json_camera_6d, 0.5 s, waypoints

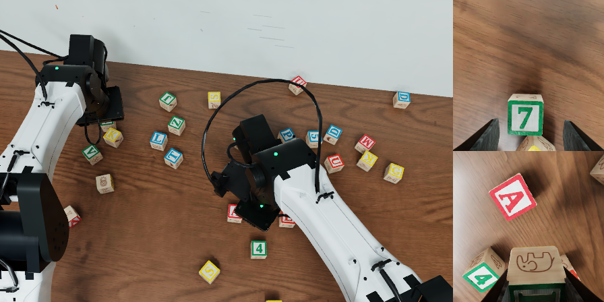R 61 112 721, -7 38 92, 54 -77 35, 29. L -274 -85 844, -10 10 99, 98 -16 11, 48. Camera 777, 3 -46 -89
{"right": {"position": [0.061, 0.112, 0.721], "rotation": [-0.841, -0.519, 0.153, 0.537, -0.767, 0.352], "gripper": 0.029}, "left": {"position": [-0.274, -0.085, 0.844], "rotation": [-0.172, -0.981, 0.087, 0.980, -0.161, 0.114], "gripper": 0.048}}

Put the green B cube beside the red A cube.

{"right": {"position": [0.053, 0.112, 0.736], "rotation": [-0.986, -0.167, 0.004, 0.154, -0.903, 0.401], "gripper": 0.018}, "left": {"position": [-0.280, -0.096, 0.837], "rotation": [-0.164, -0.984, 0.063, 0.982, -0.157, 0.104], "gripper": 0.049}}
